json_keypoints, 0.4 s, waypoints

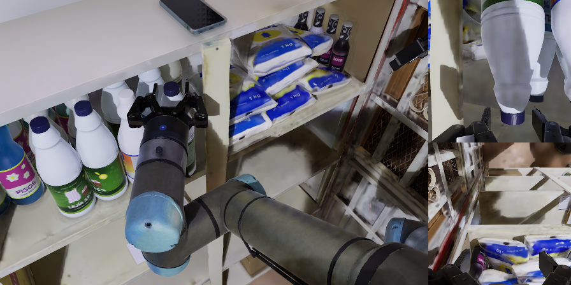R 376 -285 219, 48 -1 -88, 1 100 0, 87. L 533 213 248, 85 -53 -5, 53 85 0, 55. Camera 20 443 712, 57 -36 -74, -54 -84 0
{"right": {"points": [318.2, -284.1, 324.2, 374.9, -338.6, 218.9, 376.2, -231.5, 218.7]}, "left": {"points": [430.9, 276.0, 254.3, 552.5, 244.5, 248.2, 512.6, 180.6, 247.9]}}

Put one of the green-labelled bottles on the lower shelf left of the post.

{"left": {"points": [441.5, 269.7, 254.4, 563.2, 238.3, 248.6, 522.7, 173.7, 248.3]}}
